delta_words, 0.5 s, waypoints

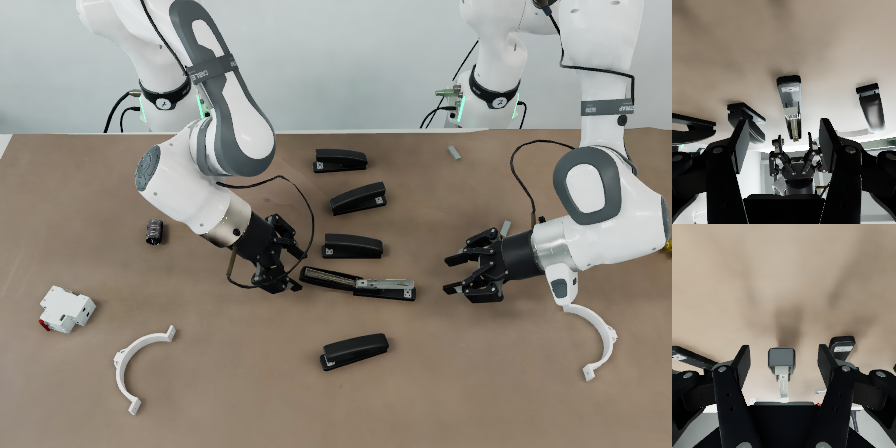R -55 849 494, 61 79 -7, 11 0 99, 66. L 216 814 469, -75 65 10, -19 -8 -98, 58. Camera 891, 1 81 58, 100 -2 0

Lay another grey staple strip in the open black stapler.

R tipaway 0 open 1 L right 49 up 17 away 55 tipnear 19 cw 23 tipright 24 close 10
